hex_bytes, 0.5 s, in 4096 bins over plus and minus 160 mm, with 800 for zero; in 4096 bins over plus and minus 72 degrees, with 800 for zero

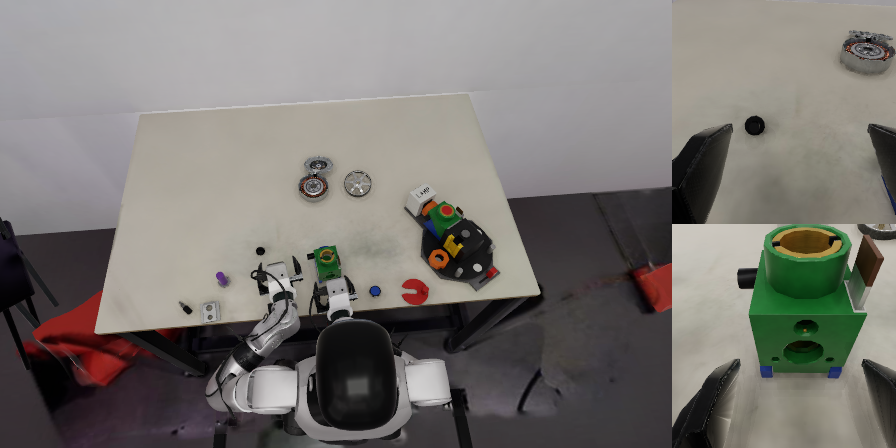R -10 1008 394, -22 28 93, 97 1 23, 77. L -147 934 418, -22 27 94, 97 -1 23, 78. Camera 1049, 0 87 50, 100 0 0

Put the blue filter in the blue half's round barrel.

82AA7C7B08A173075C6C48F3AA06FD8B78237390BE
